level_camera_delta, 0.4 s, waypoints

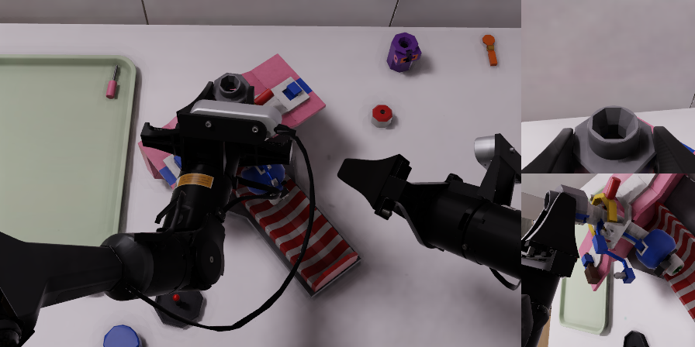R 112 648 288, -67 49 55, 60 80 2, 98. L -45 665 416, 17 19 97, 98 -4 -17, 42. Camera 864, -1 90 43, 100 1 0

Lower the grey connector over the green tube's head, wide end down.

R500501500500500500501 L498498497497500501490
